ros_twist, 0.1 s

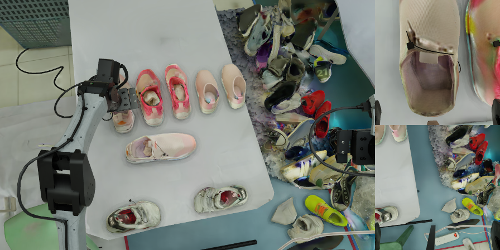R 276 -352 419, 47 0 -88, -1 -100 -1, 98. L 536 233 136, 31 2 -95, 13 -99 2, 97. Camera 98 32 1052, 35 -3 -93, -7 -100 0

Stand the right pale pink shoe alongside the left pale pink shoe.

right_twist: {linear: {x: 0.000, y: 0.000, z: 0.000}, angular: {x: 0.00, y: 0.00, z: 0.00}}
right_gripper: {position: 0.098}
left_twist: {linear: {x: 0.009, y: 0.006, z: -0.070}, angular: {x: 0.00, y: 0.02, z: -0.01}}
left_gripper: {position: 0.098}
